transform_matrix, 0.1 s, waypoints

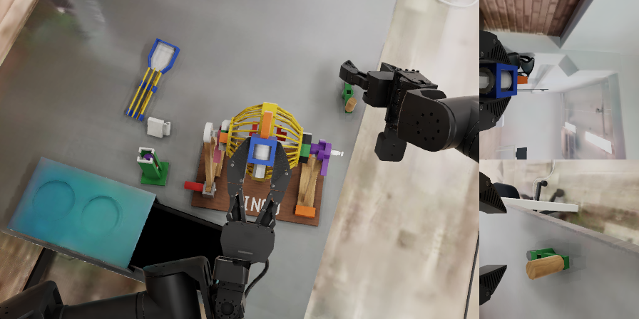R 696 -233 61, 72 6 -69, 2 99 10, 70. L 433 3 280, 94 -17 29, -18 -98 0, 40. Camera 154 42 1013, 33 0 -94, -1 -100 0
right matrix: -0.696 0.018 0.718 0.696 0.087 0.995 0.059 -0.233 -0.713 0.103 -0.694 0.061; gripper: 0.070
left matrix: -0.286 -0.181 0.941 0.433 0.050 -0.983 -0.174 0.003 0.957 -0.003 0.291 0.280; gripper: 0.040

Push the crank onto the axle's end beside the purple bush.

right matrix: -0.827 0.056 0.559 0.654 0.062 0.998 -0.009 -0.211 -0.559 0.027 -0.829 0.049
left matrix: -0.275 -0.176 0.945 0.434 0.041 -0.984 -0.171 0.003 0.960 -0.008 0.278 0.280; gripper: 0.000
